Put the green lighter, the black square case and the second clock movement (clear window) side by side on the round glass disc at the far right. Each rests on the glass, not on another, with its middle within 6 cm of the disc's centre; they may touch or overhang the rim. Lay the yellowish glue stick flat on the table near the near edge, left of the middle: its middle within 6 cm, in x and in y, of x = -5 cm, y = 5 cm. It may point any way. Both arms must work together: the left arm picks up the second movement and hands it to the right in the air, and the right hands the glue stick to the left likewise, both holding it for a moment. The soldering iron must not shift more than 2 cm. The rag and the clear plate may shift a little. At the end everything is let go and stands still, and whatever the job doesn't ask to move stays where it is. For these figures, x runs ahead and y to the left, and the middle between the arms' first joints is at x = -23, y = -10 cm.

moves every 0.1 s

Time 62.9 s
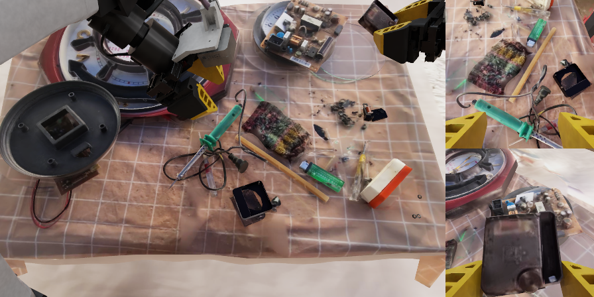C563 R567597359434546559569506572054 L496599322570570484484494402054

R517526524493515500490 L467518484503503508500
R517532525492516500490 L467517483503503508491
R516532530494517499490 L464520479502503509493
R517535535494519498490 L458521475503503510495
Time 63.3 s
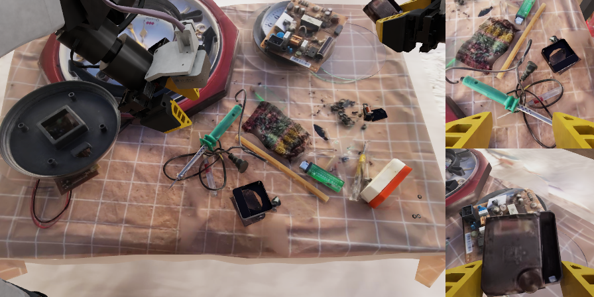C563 R571599366442546567577505563054 L488601317565575486482497402045

R514533526493515499490 L468517482502503508500
R515534529494517498490 L469517482502504508500
R517531537497520497490 L466519479501504509500
R516530538497520497490 L465520478500503509500
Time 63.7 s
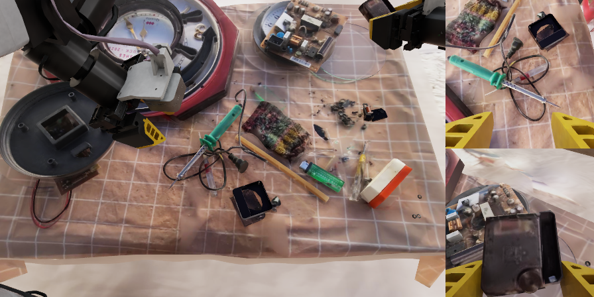C563 R573608375453548574586506551054 L477602310559580489480501402044

R516535539497522497490 L469517481501503508500
R518534541499524497490 L472516483500503506500
R517531537499522497490 L476516484498502506500
R515533531499521497490 L478514487497502504500
